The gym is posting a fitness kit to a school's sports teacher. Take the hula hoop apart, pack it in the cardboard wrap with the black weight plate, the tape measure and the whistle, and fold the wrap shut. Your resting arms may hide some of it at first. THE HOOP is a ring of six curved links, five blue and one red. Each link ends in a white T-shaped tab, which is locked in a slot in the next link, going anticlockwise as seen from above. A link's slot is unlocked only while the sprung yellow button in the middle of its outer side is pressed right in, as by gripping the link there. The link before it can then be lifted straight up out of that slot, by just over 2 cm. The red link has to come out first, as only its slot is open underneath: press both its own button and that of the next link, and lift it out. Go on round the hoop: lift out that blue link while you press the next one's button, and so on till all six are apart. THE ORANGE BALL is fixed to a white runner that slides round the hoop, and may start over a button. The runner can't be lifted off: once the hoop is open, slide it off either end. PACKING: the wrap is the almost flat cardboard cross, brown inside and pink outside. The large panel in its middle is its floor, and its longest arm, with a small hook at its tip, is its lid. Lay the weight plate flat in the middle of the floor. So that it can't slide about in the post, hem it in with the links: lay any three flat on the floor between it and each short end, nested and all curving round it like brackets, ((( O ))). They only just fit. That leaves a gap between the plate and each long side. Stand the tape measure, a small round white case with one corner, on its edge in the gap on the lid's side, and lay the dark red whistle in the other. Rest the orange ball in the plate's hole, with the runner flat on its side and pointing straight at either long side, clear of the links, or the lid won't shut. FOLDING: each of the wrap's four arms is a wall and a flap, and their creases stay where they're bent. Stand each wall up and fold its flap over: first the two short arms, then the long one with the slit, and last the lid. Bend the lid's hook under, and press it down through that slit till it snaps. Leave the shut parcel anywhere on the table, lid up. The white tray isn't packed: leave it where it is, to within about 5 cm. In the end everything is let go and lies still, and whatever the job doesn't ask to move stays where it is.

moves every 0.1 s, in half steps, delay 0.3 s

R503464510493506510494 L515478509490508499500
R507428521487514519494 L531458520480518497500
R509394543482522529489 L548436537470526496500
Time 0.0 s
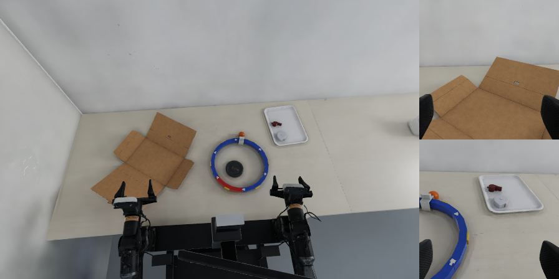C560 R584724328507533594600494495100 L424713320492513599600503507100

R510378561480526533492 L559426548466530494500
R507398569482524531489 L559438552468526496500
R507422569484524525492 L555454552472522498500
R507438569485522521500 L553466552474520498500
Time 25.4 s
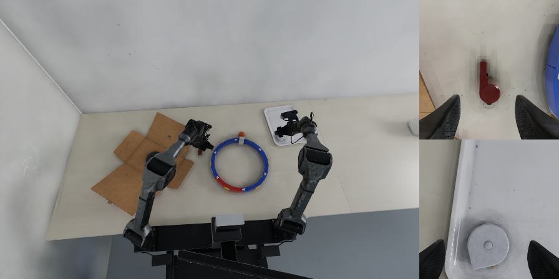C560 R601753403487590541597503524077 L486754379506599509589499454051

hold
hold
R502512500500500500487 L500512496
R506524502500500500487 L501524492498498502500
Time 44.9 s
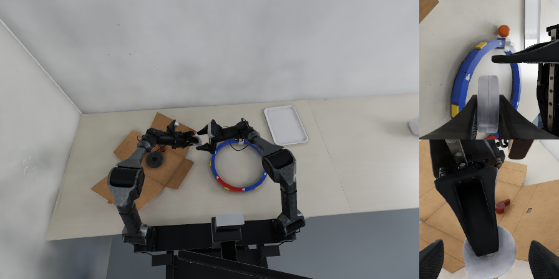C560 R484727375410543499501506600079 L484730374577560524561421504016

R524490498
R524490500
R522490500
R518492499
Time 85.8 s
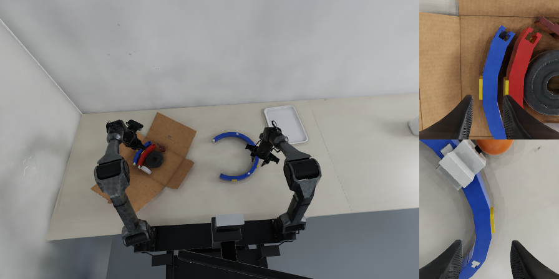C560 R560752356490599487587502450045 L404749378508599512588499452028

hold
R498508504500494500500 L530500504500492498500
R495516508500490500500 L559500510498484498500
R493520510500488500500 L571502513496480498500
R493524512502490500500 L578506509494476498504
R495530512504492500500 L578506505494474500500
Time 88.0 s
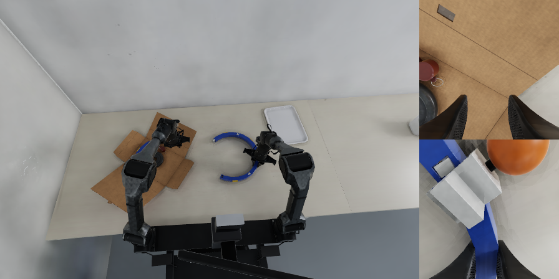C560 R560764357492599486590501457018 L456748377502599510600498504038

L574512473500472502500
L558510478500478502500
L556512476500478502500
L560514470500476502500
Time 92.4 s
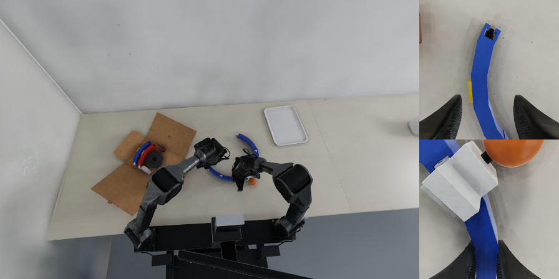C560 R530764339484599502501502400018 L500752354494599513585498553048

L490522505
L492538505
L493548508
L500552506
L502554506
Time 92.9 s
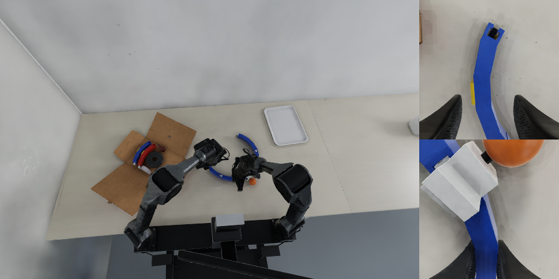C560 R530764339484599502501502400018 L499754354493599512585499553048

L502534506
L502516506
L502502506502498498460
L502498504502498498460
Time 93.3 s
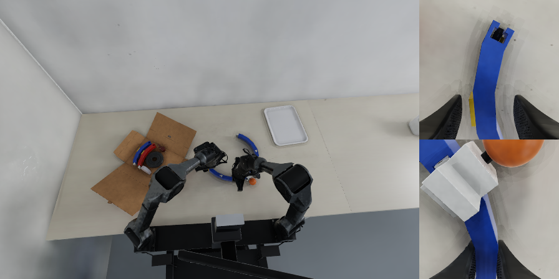C560 R530764339484599502501502400018 L498762354493599512585500552048

L502498504502496498468
L500498502500498500483
L500498502500498500483
L500498502500498500483
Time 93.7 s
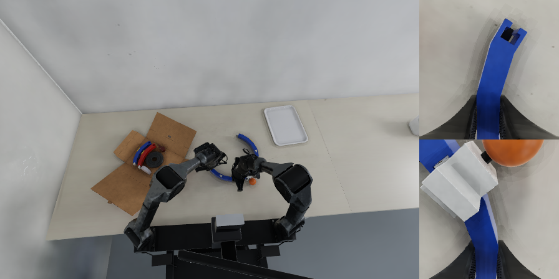C560 R530764339484599501501502400018 L499764355494599513585499552018

L500486502
L500472502
L500462502
L502452502
L504442502
L504434502
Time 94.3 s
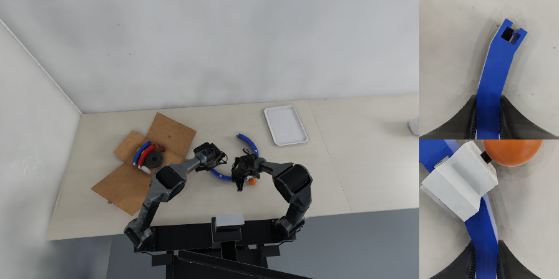C560 R530764339484599501501502400018 L499764354493599512585499553018

L504448500
L504464500
L506478500
L508482503
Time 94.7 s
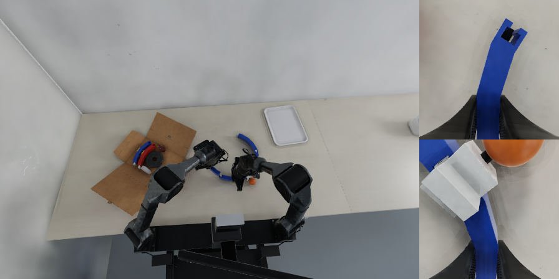C560 R530764339484599502500502400018 L498758355492599512584500554018

L508482503
L506484502
L504488500
L504494500
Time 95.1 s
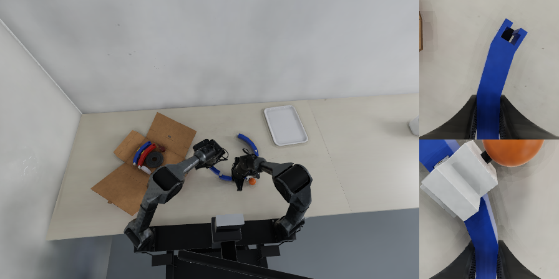C560 R530764339484599502500502400018 L498756355492599512585500553018

hold
hold
hold
hold
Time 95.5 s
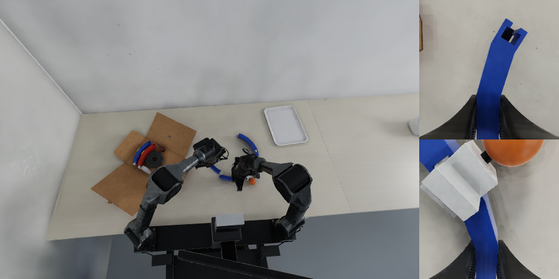C560 R530764339484599502500502400018 L499754355493599513585499553018

R502500500500500500523 L483488519500510498490
R502502498500500500523 L465474540502520498490
R500500498500500500517 L459470545502522498490
R500496502 L451466549502524498490
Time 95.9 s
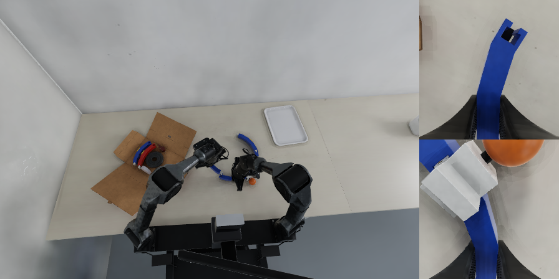C560 R530764339484599501500502400020 L499754355493599513585499553018

R500494502 L447466548502526498490
R500494502 L440466552502528498490
R500496502 L455476537502520498490
R500472502 L452480535502520498490
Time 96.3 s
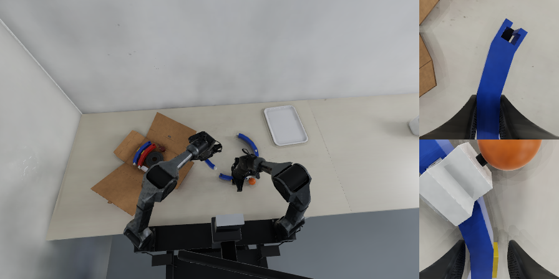C560 R530765338485599501500501400039 L492749363496599514591497542018

R500448502 L443484536502520500490
R500432502 L435482542502526500490
R502446502 L450486533502518500490
R507458515502490498500 L446490530502518500490
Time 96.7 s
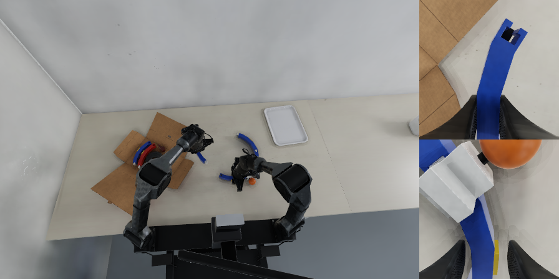C560 R530763338484599501501501400039 L482745370499599515595496530018

R510468527506482498500 L438494530500518502490
R514466535508474499500 L428496533500524502490
R510474527508478499500 L442496526500518502490
R510480527508476499500 L440502522500518502490
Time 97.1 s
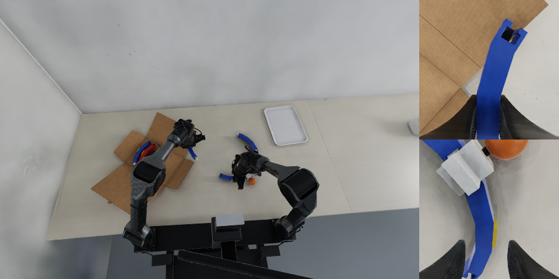C560 R530756339484599501502501400039 L473744375500599515598497521018

R512486531508472499500 L434508522498518502490
R513488537508468497500 L426512523496522502490
R510492529506476496500 L443512518498516502490
R512498525504476496500 L439516514496516502490
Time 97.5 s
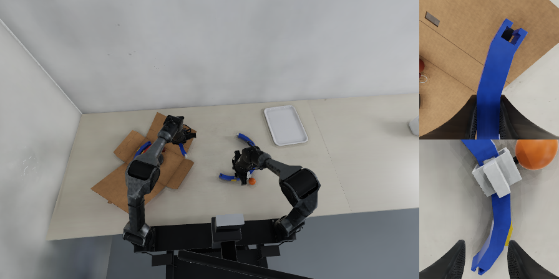C560 R531752343484599503515506401039 L461743380501599515600498509018

R514500527504474496500 L433520511496518500490
R516500531506468494500 L425522511494524500490
R512500525504476496500 L439518510496516500490
R512500525504476496500 L437518508496518502490
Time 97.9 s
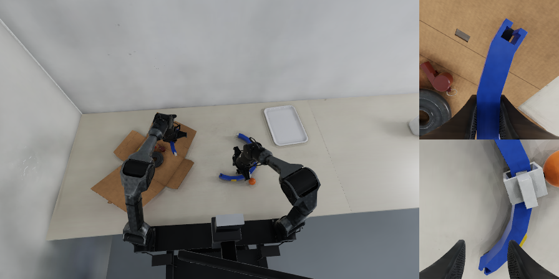C560 R533751348483598505529510405039 L450743383502599513600498499018

R512500527504472496500 L431518505498518500490
R514500531506468494500 L423520507498524500490
R510500525504476496500 L440518504498518500490
R512500525504476496500 L438518502498518500490
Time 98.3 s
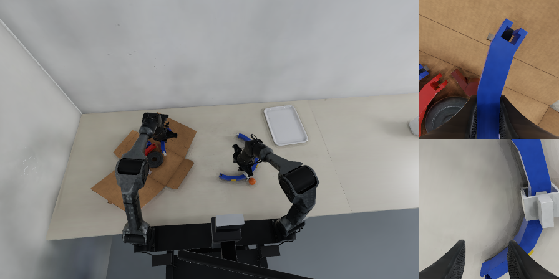C560 R534751352483598506543513410039 L438745384503599511599498488018

R512500527506474496500 L432516501498518500490
R514500529506468494500 L424516503500524498490
R510498523506476494500 L440514500500516500490
R512498525506476494500 L438512498500518500490
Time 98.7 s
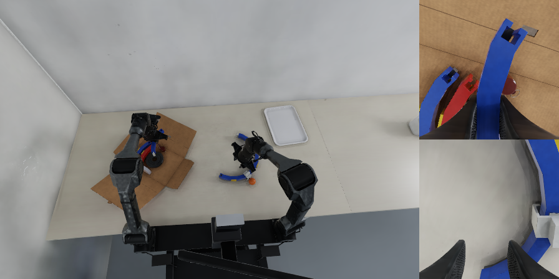C560 R536751356483598507555515418039 L427746385504599510597498478018

R514498527506474496500 L430510497502518500490
R516500531506468494500 L422510497504524498490
R512500525504476496500 L438510496502516498490
R512500529506470494500 L438514494502516500490
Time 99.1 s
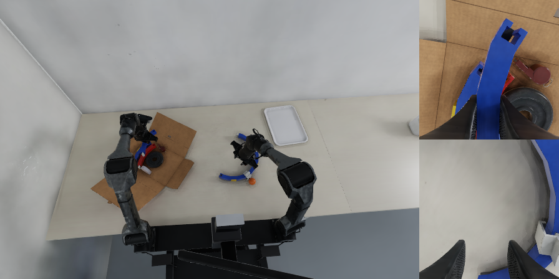C560 R537751360484598509566517427039 L415747385505599511594498467018

R518498535508462495500 L432516493504518500490
R516498529506470494500 L452516497504516500490
R518498533507466492505 L468530498502508500490
R519498537509460493505 L482546503502504500490
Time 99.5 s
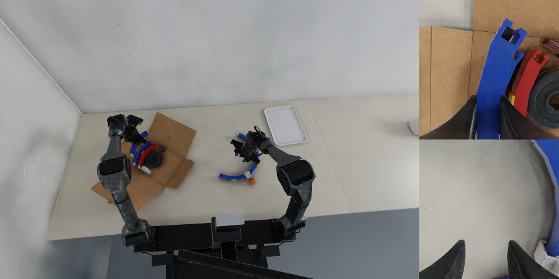C560 R539751364484598510577519439039 L403747384507599512591499458018

R527498544511452491500 L494562504
R529500546511450491500 L498574502
R531500546511450491500 L506572498
R533500546511448489500 L510564497
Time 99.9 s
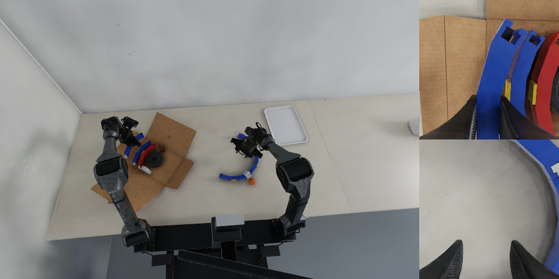C560 R541751369484598511588519457044 L397750383507599513588500452018

R535500545511448489500 L519548493
R535498545511448489500 L523534490
R537500545511448489500 L521524493
R537500545511450489500 L516514497
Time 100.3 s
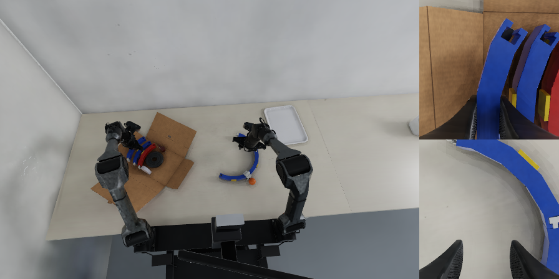C560 R545751375484598512596518480044 L397759383507599512588500452018

R539500543509450487500 L512508501
R539500541509450487500 L510506501
R539498541509450487500 L508504501500500498514
R539500539509450487500 L504504502500500498510
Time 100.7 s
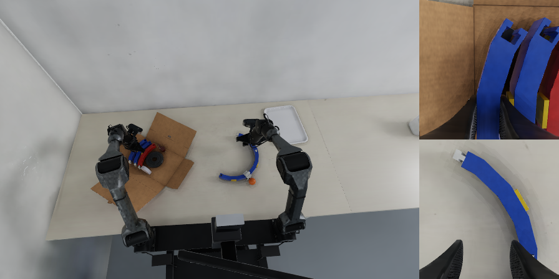C560 R550752382485598514599514509044 L399762381507599512587499452018

R534500532507458488500 L504504502500500498507
R530500528505464490500 L504504502
R521498517502478494500 L502486500
R511498511502488496500 L502470500
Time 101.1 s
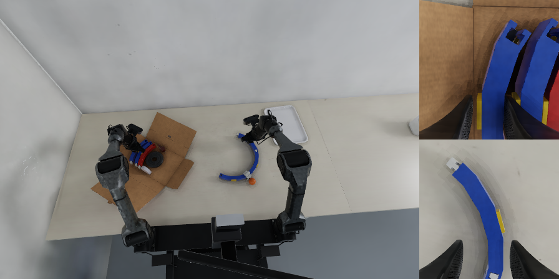C560 R557752389487598515592506540044 L399762381508599512588499452028

R508498505 L502456500
R506498504 L502454500
R504498502 L502460498
R504498502 L500474498
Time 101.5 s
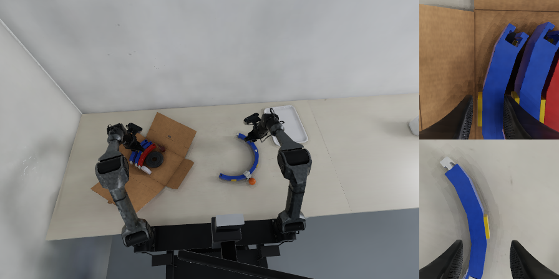C560 R559752391487598516586503550044 L399760382508599513588499452028

R504498502 L500478498
R504498504 L500482498
L498482498
L498482498
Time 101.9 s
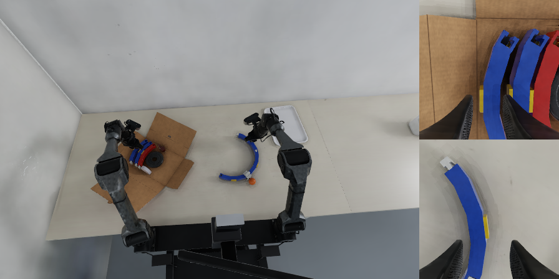C560 R559752392487598516586503551044 L400754382508599513587499451028

L498482498
L498482498
L498488498
L498494498
